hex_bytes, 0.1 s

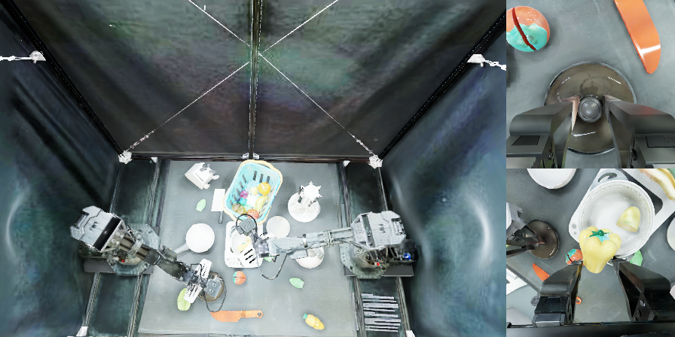R 12 1121 181, -34 93 9, 78 23 58, 40. L -136 1225 73, 44 88 -20, -40 -1 -92, 24. Camera 1255, 2 90 43, 100 -2 0

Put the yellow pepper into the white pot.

8337FD8157FB7FA8737BD800800800800800800C80
